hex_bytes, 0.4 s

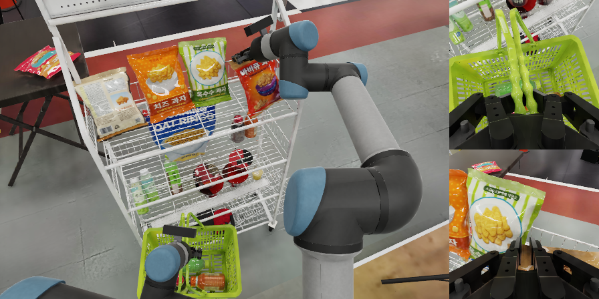R 41 573 879, -56 59 58, 72 0 69, 12. L -131 955 381, 7 88 46, 99 0 -15, 0. Camera 1656, -1 77 64, 100 1 0

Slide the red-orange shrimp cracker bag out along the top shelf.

7A379278B89B7CA78BDB5800800800800800800FEC
